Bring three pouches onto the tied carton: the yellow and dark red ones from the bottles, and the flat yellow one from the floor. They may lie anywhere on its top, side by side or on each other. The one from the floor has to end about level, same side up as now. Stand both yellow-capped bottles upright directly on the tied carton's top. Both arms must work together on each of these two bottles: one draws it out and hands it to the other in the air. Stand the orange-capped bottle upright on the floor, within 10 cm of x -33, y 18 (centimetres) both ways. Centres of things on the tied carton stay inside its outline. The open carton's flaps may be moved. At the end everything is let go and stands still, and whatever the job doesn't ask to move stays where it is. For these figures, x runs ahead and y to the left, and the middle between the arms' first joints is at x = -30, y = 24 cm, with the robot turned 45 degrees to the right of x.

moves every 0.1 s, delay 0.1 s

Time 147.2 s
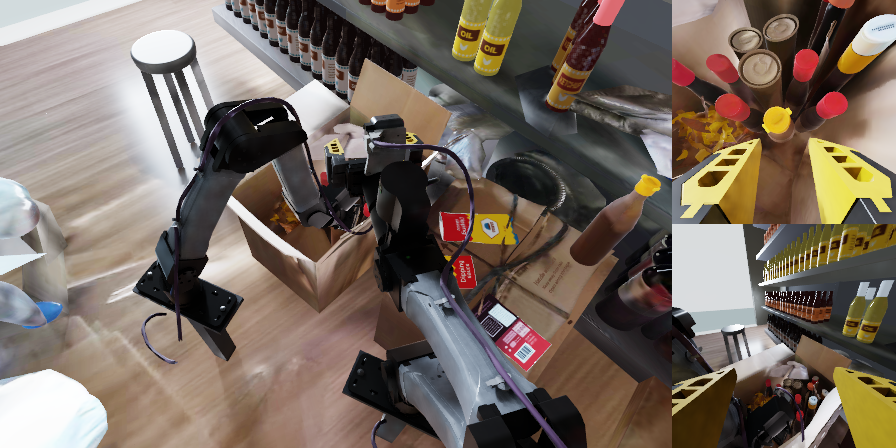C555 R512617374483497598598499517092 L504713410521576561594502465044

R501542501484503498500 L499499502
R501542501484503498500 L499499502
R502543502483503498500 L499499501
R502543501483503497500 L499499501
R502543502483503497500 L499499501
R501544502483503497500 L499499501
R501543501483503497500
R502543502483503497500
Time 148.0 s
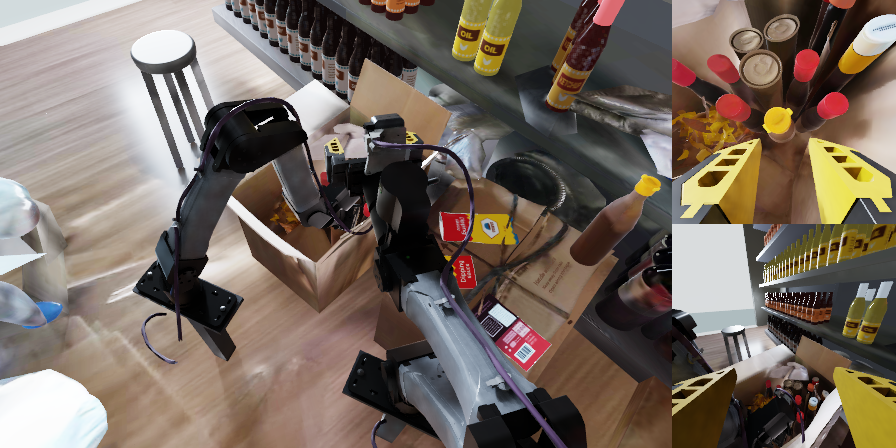C555 R512617374483496598598499517092 L504713410521576561594502465044

R502543502483503497500
R501543501483503497500
R501544501483503497500
R502543502483503497500
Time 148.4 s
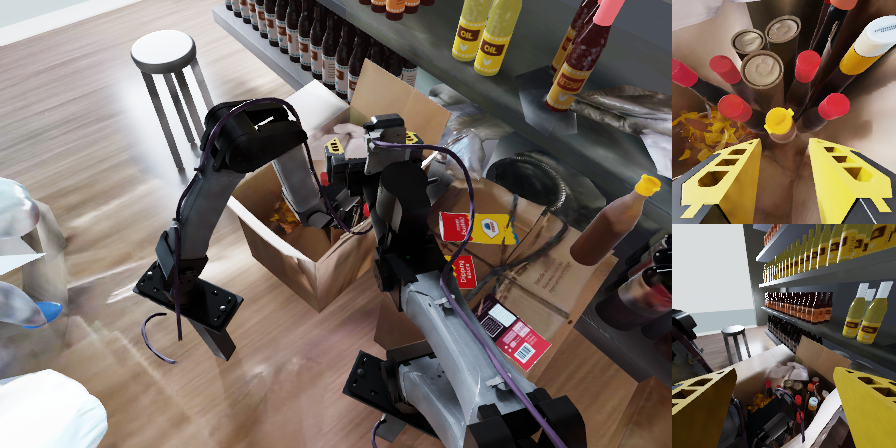C555 R512617374483496598598499517092 L504713410521576562594503465044

R502543502483503497500
R501543501483503497500
R501544501483503497500
R501543502483503497500
R502543502483503497500
R502543501483503497500
R502543501483503497500
R501544501483503497500 L499503504
R501544502483503497500 L497507509
R502544502483503497500 L498511512
R502544501483503497500 L499514513
R501543501483503497500 L504515512
R502543502483503497500 L507514511500503498500
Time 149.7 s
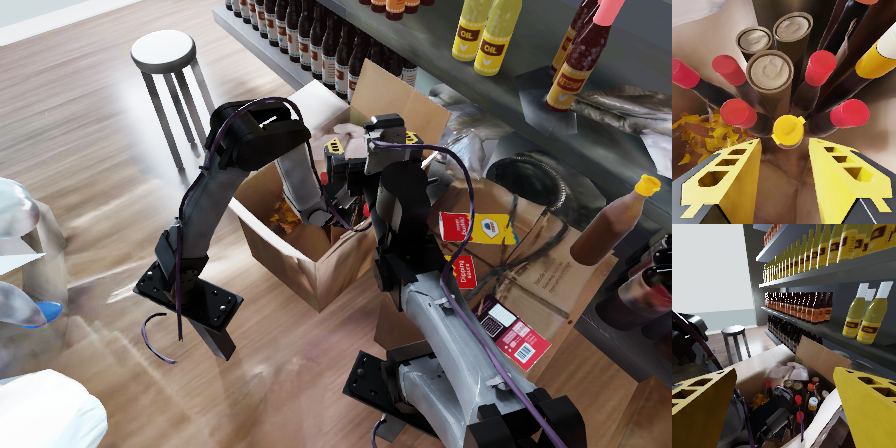C555 R512617374483496598598499517092 L502716414518576563595504468044

R502544502483503497500 L508513510499503498500
R501543501483503497500 L508513509499503498500
R501544501483503497500 L508510505499504498500
R502543502483503497500 L507506501498504498500
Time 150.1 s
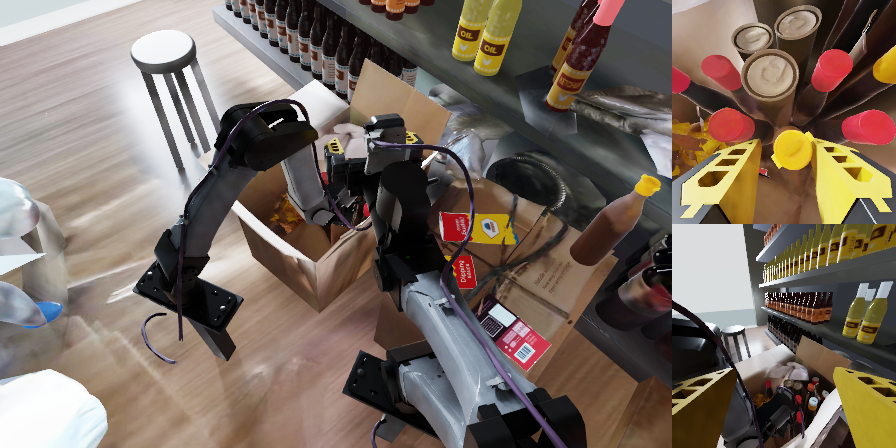C555 R512617374483496598598499517092 L503720418517575564595505469044

R502543501483503497500 L505504498498504498460
R501544501483503497500 L505503498498504498460
R501544502483503497500 L504503498498503498472
R502543502483503497500 L504503498498503498472
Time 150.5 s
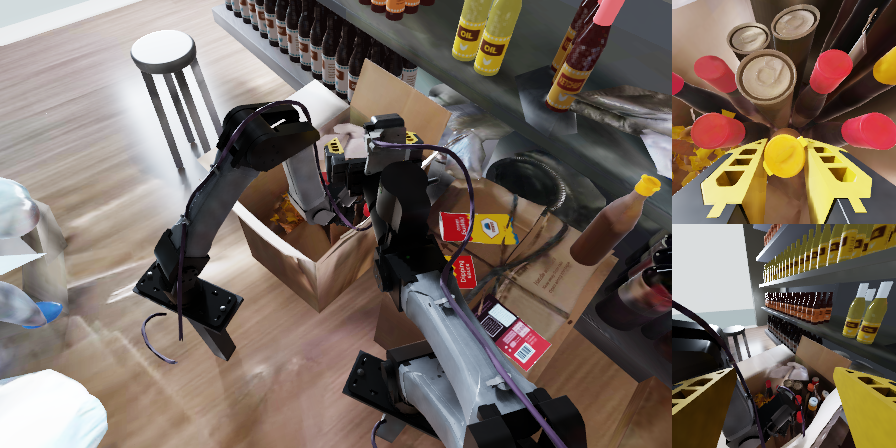C555 R512616374483496598598499517092 L504720419518575564595504468029

R502543501483503497500 L504503498498503498472
R502544501483503497500 L504489498498503498490
R501544501483503497500 L504474498498503498490
R501544502483503497500 L503460498498503498490
R502544502483503497500 L502446497499503498490
